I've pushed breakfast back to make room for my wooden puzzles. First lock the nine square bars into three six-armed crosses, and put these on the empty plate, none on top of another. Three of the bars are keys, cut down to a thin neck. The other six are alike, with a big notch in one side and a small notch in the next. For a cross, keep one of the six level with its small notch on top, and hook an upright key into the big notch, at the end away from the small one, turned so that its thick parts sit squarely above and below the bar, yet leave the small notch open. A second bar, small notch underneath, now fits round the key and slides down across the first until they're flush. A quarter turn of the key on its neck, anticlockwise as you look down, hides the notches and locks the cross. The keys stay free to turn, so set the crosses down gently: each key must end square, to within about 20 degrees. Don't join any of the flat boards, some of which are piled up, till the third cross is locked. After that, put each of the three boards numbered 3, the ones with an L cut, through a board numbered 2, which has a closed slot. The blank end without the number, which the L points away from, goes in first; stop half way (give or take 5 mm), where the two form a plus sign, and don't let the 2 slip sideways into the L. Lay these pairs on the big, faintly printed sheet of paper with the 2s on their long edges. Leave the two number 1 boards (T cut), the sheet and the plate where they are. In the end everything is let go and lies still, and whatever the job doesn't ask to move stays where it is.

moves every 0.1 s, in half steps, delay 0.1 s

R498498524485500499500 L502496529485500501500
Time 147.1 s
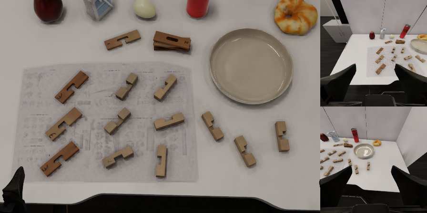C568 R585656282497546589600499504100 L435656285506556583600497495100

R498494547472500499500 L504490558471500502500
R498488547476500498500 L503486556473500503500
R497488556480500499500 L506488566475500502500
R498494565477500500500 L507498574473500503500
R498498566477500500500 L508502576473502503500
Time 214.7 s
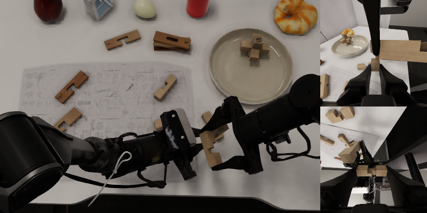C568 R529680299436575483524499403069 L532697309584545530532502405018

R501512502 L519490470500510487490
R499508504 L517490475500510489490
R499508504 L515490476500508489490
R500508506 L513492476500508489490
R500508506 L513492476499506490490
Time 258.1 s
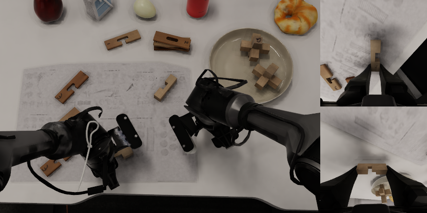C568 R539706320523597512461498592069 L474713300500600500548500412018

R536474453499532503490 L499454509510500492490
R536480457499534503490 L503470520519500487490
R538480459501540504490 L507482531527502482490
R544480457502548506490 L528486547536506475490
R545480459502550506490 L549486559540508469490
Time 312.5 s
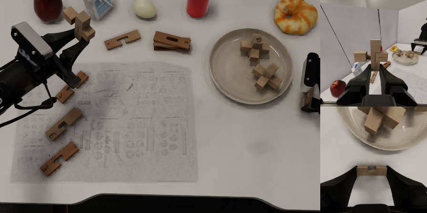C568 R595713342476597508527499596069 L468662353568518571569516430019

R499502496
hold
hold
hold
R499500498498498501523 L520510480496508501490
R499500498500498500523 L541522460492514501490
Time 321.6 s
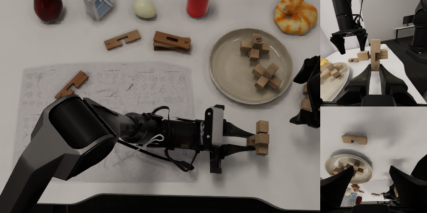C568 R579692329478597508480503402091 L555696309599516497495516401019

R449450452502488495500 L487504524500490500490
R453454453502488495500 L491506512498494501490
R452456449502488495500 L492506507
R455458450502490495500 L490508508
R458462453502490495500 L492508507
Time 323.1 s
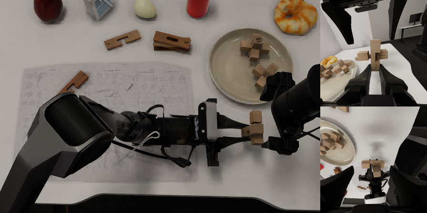C568 R557680313483598506493505400091 L553696312599516502499516401019

R492494496
R497494499
R501494502
R503494501
R503496501
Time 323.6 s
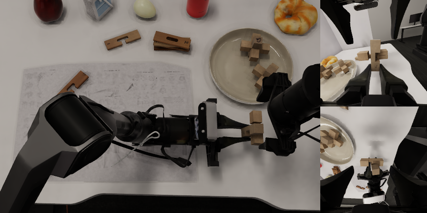C568 R556679312483598505495505400091 L553696312599516502499516401019

hold
hold
hold
hold
R498516501
R496530499
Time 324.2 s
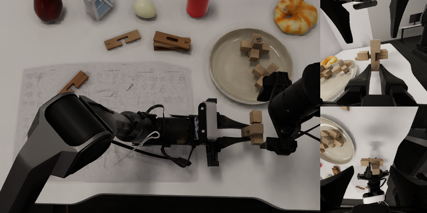C568 R557679312484599505495504400091 L553696312599516502499516401019

R496530501
R496530501
R496528501
R494528502
R496524501
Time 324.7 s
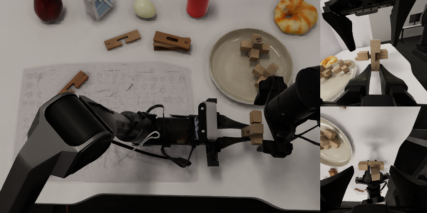C568 R556684312485599504496503400091 L553696312599516502499516401019

R496522501
R496522499
R496520499
R496518499
R496516501
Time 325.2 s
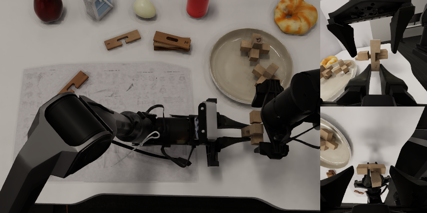C568 R556688313485599504495503400091 L553696312599516502499516401019

R496512499503500501466
R497508499503500501466
R497506499503500501480
R499504498501502502488
R499504498501502502488
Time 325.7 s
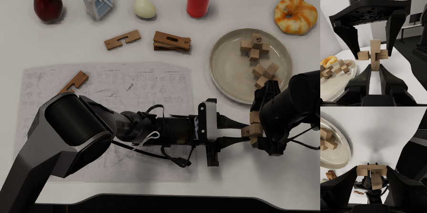C568 R555689313485599505496504400069 L553696312599516502499516401019

R499504498501500502488
hold
L502496499
L502494499
L502494499
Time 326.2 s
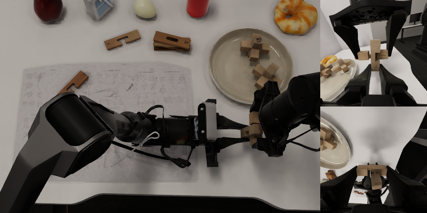C568 R555689313485599505496505400069 L553697312599517502499516401019

L502496499
L502494499
L502494499
L502496499
L502496499
L502496499
L500496500
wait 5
R504498501511496496490
R509498501521492494490
R507498502520494495490
R504500505511496496490
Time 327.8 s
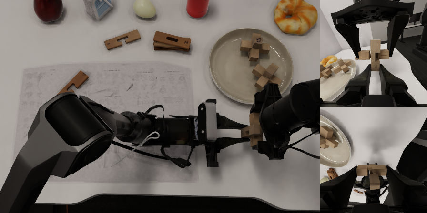C568 R556689312485598510498510401069 L553696312599517502499516401019

R502500506
R502500506
R502500506
R504500505
R504500505
R502500506
R502500506
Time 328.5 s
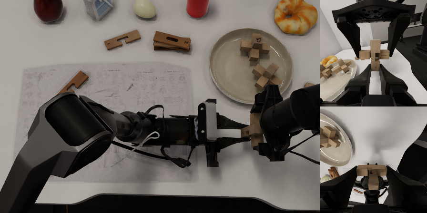C568 R556689312486598513500513401069 L553696312599517502499516401019

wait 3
R501500504
R504498505
R501498504
R499498504
R497498503499500496490
R494496502
R482494502
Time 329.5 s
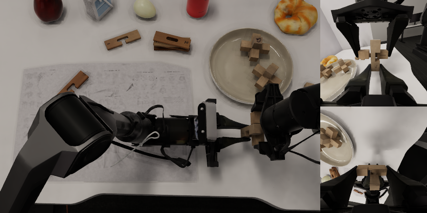C568 R556689313487598514500515401069 L553696312599516502499516401019

R470492500
R474494499
R481494500497502503490
R488494502498502505490
R490494501
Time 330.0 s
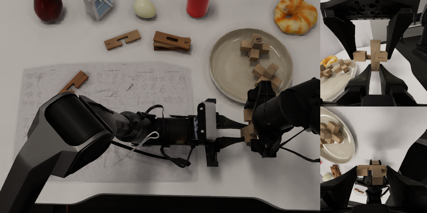C568 R552688314487598515500515401069 L553696312599516502499516401019

R489496500498500501490
R491496505497500497490
R494494513496502495490
R494494513498502494490
R497492514498500501490
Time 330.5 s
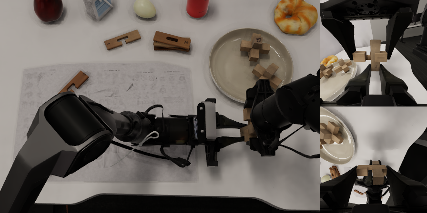C568 R552688315490599513500513401069 L553696313599516503500516401019

R500490517501500508490 L503500497
R497492516501500508490 L503500497
R497492514502500506490 L502500495
R495490515 L502502495
R495492510 L502500495
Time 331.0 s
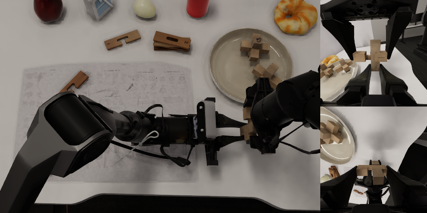C568 R552688315488599512500512401069 L553696313599516503500516401019

R496494506 L502500495
R496494506 L503500497
R496494508 L503500497
R494492508
R494492508
R494492508
R494492508
R494492508
R496494508
R496494508
R496494508
R496494506
R496494506
R496496506
R496496506
R496496506
R498496505
R497496503
R497498503
R502500499
R507502495
R507502495501502502514
R504504494501502502513 L499504496
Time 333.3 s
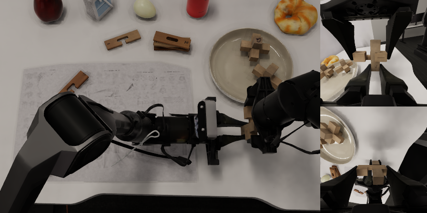C568 R552687315487598513500513401072 L553695313599516503501516401019

R506502494500500500513 L499504496
R510504488497500497505 L496506501
R515478482495500498500 L496506501
R519452476494500496500 L496506501
R543440476497504492500 L495508504
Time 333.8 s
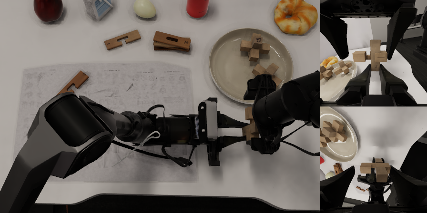C568 R552684316485598516499516401086 L554695312599515502500516401019

R565442481500508489500 L495510504
R565470475495508487500 L493510511
R573504491489512481500 L493510511497496503490
R580530505483514476500 L493508511
R586544510478516474500 L494504513
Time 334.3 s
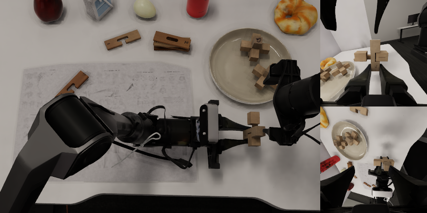C568 R560672321488596526492525404086 L554695311599516500497517402018

R585556512473516473500 L496502512
R583562513472516476500 L497502510
R581562512470514477500 L498502507
R578566510469514479500 L498484505499488496490
R575568509469514479500 L497464503498478494490
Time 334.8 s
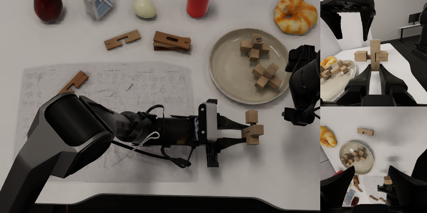C568 R572679330500598521485521403086 L553696312599516502499516401018

R572570504467512480500 L497450499497472492490
R569572503468512482504 L515436507501472491490
R569574503469512484500 L530434519501470491490
R568574499469510484500 L535438526499470492490
R563576499469510485500 L545444531500470489490
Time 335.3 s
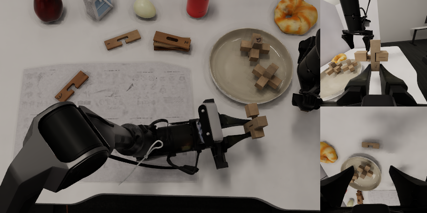C568 R585691340510599511478513403089 L555689314596515523521512403018

R557574494470508487500 L551448535500472489490
R552568490471508489500 L549454531502476489490
R543558485473506489500 L543466525502480493490
R533542473476504492500 L537484521500482494490
R523528462478502493500 L533492516501484496490
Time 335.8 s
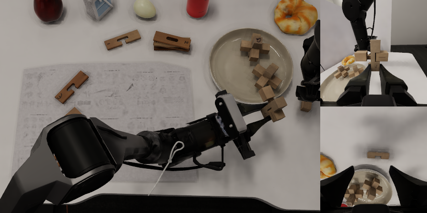C568 R591701347513599505474509404089 L563683321592511538537511408018

R519520457478502493500 L530496513501486496490
R516518456478502493500 L527494510501488496490
R516518456478502493500 L526492508501490496490
R514518457479502495500 L525490506502492495490
R512516462482502496500 L523490505502492495490
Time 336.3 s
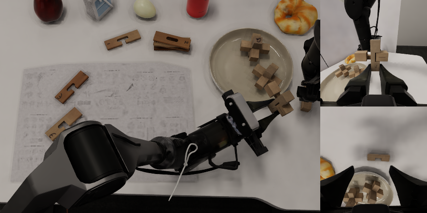C568 R593702345515599501474505404089 L567685324587510548547509412018

R509512471488502496500 L523490505502492495490
R506508481493500498500 L520488501502496495490
R503504490 L514486497
L511484496
L511484494
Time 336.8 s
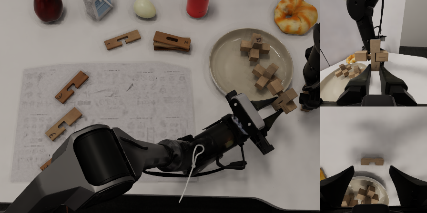C568 R594704342517599496473501404089 L569686325586510551550509414018

L511484494
L511484494
L509486495
L506492498
L502496499
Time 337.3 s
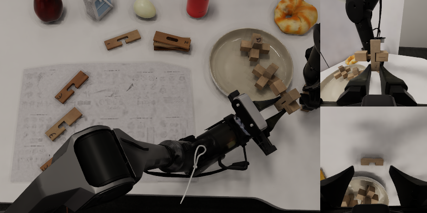C568 R594704341517599496473501404089 L570684324586508550550509414018

hold
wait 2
R504514499500502500500
R508528497
R508530499
R507532502
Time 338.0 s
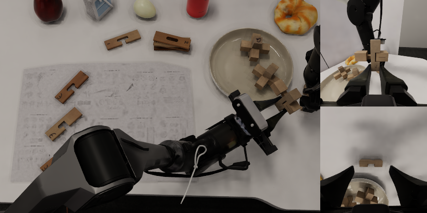C568 R595706340517598495473499404089 L570684325586508550550509414018

R506528504
R506526504
R506524504
R504518505
R504518505502502499494
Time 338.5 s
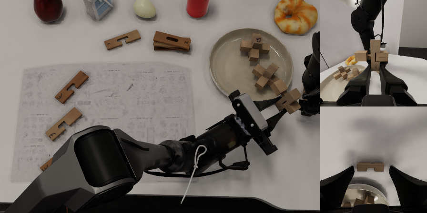C568 R595710340516599495473499404089 L570684325586508550550509414018

R504518505502502499494
R506520504
R503514503
R503508503
R501506504
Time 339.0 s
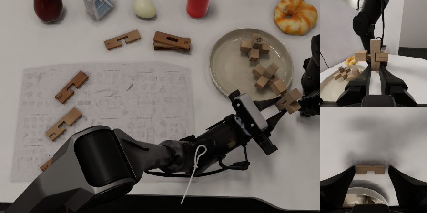C568 R596713340516599495472499404084 L570684325586508550550509414018

R502504506
R502504506
R502504506
R501504504
hold
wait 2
